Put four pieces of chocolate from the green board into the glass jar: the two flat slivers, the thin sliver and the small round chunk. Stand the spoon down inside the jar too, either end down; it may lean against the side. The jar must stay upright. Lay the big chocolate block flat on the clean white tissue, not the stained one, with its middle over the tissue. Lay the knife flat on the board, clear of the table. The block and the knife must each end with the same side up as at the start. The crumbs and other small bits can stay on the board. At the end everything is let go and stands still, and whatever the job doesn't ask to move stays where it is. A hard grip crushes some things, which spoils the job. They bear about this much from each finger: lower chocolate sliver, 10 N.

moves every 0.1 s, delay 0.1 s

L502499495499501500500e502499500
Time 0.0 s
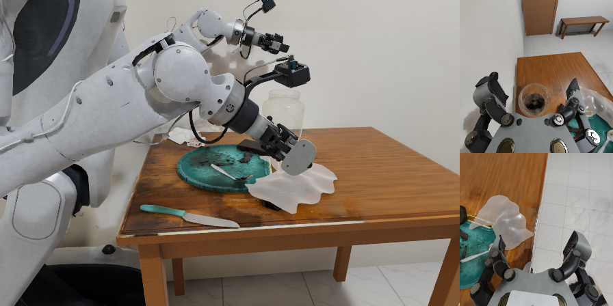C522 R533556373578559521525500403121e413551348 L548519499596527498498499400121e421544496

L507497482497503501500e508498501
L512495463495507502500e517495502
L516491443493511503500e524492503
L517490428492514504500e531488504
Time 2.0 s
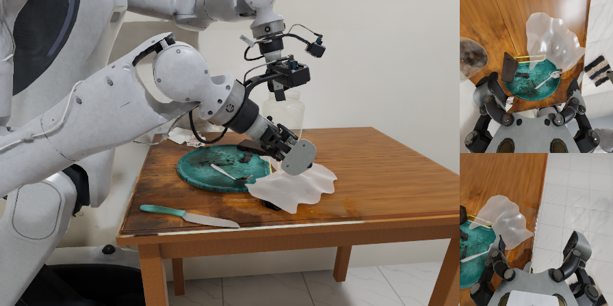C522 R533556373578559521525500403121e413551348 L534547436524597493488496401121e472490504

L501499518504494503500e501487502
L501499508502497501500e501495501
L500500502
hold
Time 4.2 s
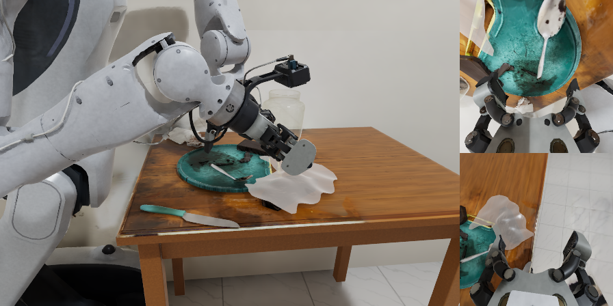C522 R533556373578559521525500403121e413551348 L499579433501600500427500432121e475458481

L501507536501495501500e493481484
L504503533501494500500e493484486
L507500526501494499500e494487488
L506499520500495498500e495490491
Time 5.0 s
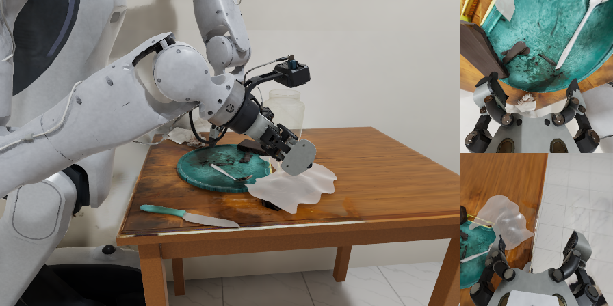C522 R533556373578559521525500403121e413551348 L500582449500600500435500424121e471448472

hold
hold
L499505499500500500460
L499511499500500500460
L498514500500500500460
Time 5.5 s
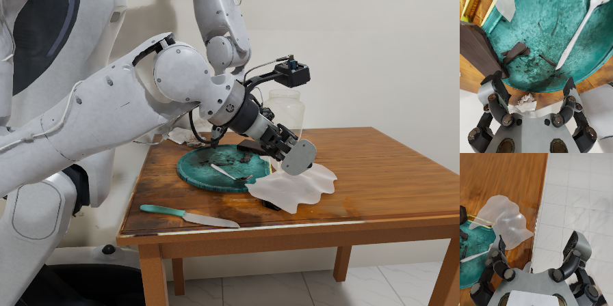C522 R533556373578559521525500403121e413551348 L500583449500600500435500424100e472449472

L498514500500500500460e506514511
L498515500500500500460e507516513
L497516497499499501460
L497515498499500500472
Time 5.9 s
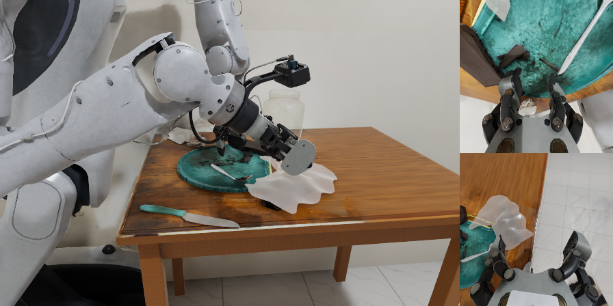C522 R533556373578559521525500403121e413551348 L500588449500600500435500424042e474454475

L499514499499500500486
L499511501
L499508500e503510508
L499505499e502507508
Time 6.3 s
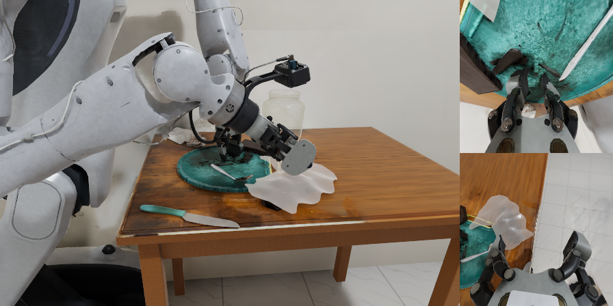C522 R533556373578559521525500403121e413551348 L500593449500600500435500424022e475458475

L499502498
hold
hold
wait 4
L499501499500500500485
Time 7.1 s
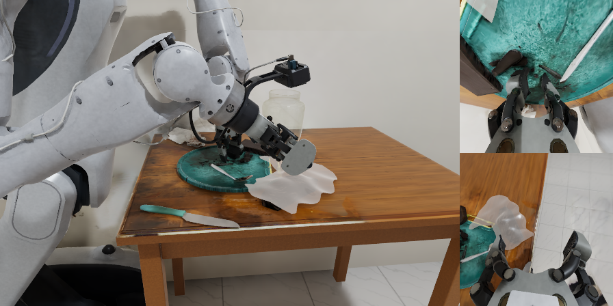C522 R533556373578559521525500403121e413551348 L500594449500600499435499424022e475460477

L499501499500500500485
L499500499500500500491
hold
hold
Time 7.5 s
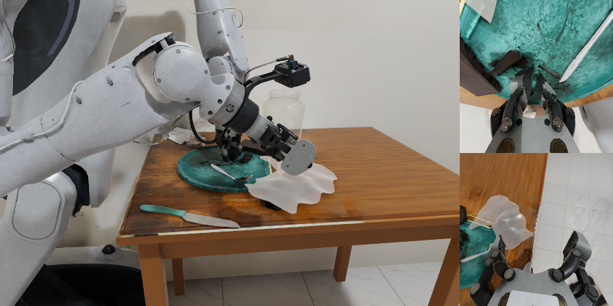C522 R533556373578559521525500403121e413551348 L500594449500600499435499424007e475459477

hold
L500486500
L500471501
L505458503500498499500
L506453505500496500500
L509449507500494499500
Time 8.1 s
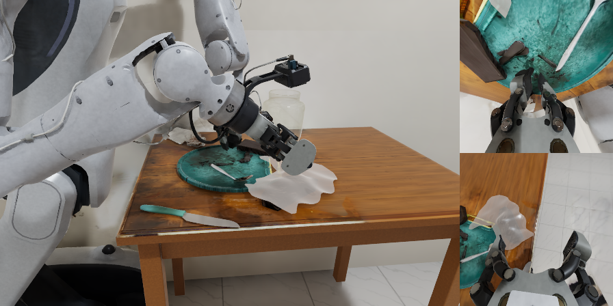C522 R533556373578559521525500403121e413551348 L500580450499600500437499422007e471448480

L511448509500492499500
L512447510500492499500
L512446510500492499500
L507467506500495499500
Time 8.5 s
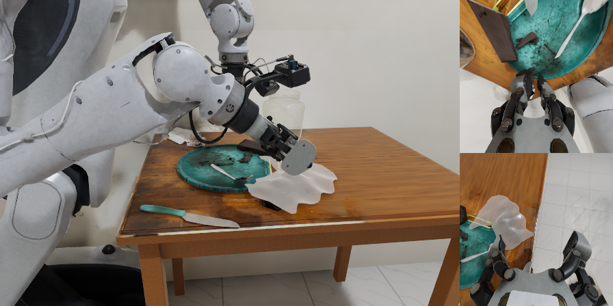C522 R533556373578559521525500403121e413551348 L503562453499600500445499416005e466437484

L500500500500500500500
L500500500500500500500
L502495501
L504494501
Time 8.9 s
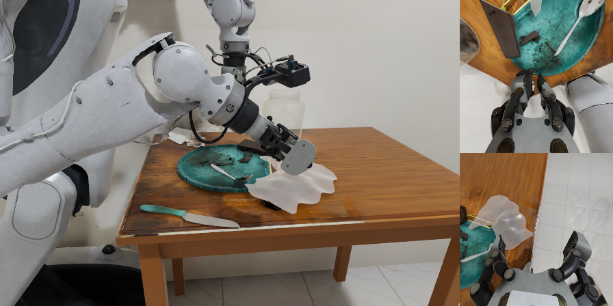C522 R533556373578559521525500403121e413551348 L504557454500600500447500415005e464434485

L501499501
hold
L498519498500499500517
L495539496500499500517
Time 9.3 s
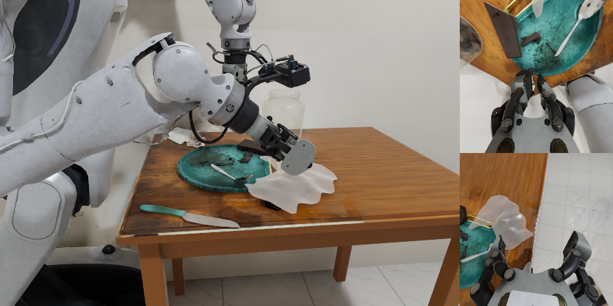C522 R533556373578559521525500403121e413551348 L504557454501600499448500415007e464434485

L490551495500499501511
L491552496
L493548497
L494545497501499501500
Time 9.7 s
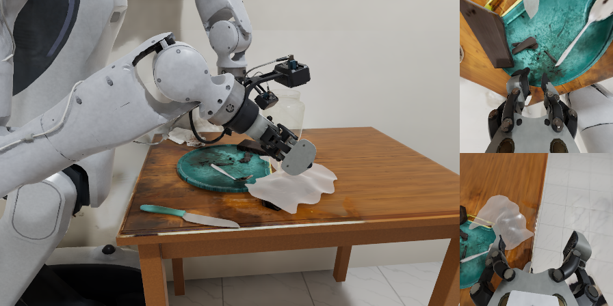C522 R533556373578559521525500403121e413551348 L501578451501600499449499414020e471447482

L497536499
L497528500
L500521501
L500518501
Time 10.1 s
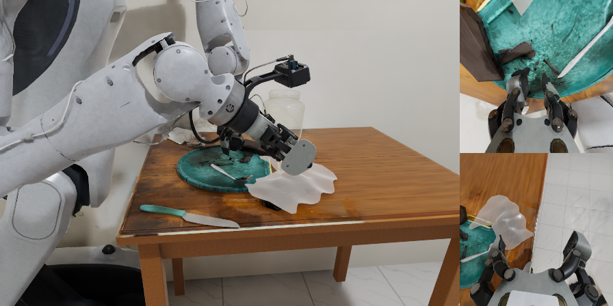C522 R533556373578559521525500403121e413551348 L501589450500600499449500414020e474456480

L501512501
L501508502
L501504501
L501502501
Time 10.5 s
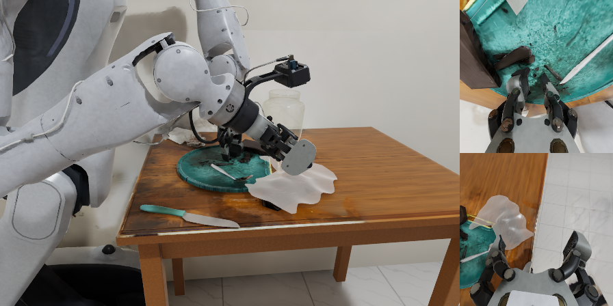C522 R533556373578559521525500403121e413551348 L500593451500600499449500414020e475460479

hold
hold
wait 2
L500500501500500500486
L500500501500500500486
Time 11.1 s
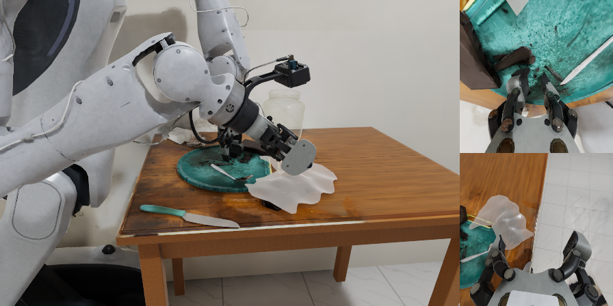C522 R533556373578559521525500403121e413551348 L501594451500600500449500414018e475460479

L500500500500500500492
hold
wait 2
L500486500
L500472500
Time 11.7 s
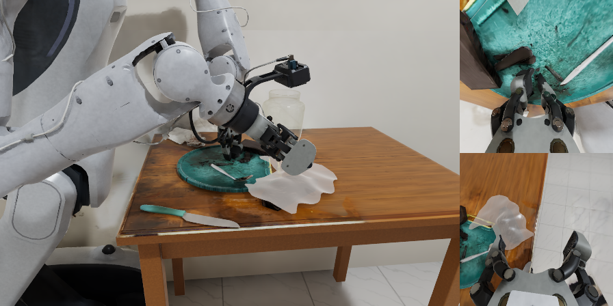C522 R533556373578559521525500403121e413551348 L500593451500600500449500414006e475459479

L505460504500498500500
L509456507500497500500
L514454512500495499500
L516453514499494499500
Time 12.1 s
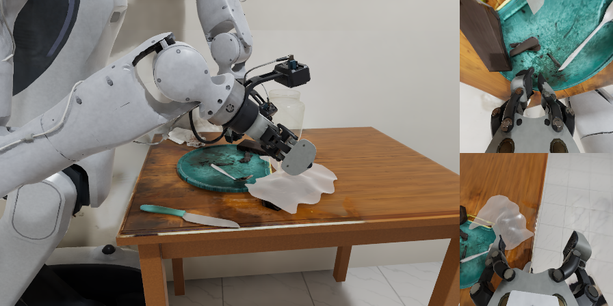C522 R533556373578559521525500403121e413551348 L503576454500600500453500412006e471446483

L517452516499493500500
L517451517500493499500
L518452517500493499500
L518452517500493499500
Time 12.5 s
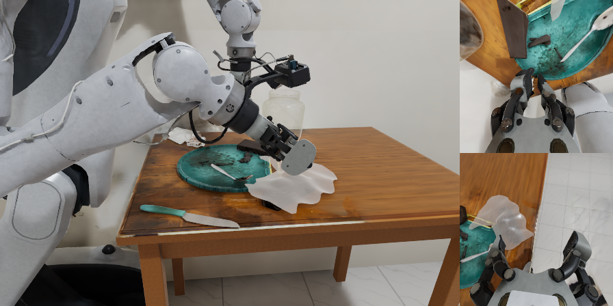C522 R533556373578559521525500403121e413551348 L508559460499600500461500408006e465437488

L512471510500495499500
L506489503
hold
hold
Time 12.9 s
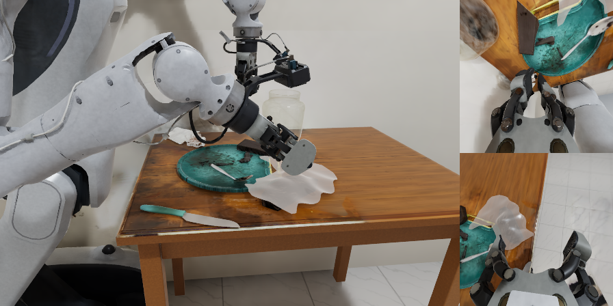C522 R533556373578559521525500403121e413551348 L512550463500600500465500406006e462432490

hold
L502500504500499501500e501501500
L511501516500495503500e504505497
L522502531499490504500e508510494
L533500544500487503500e511514491
L541494551501487501500e512517490
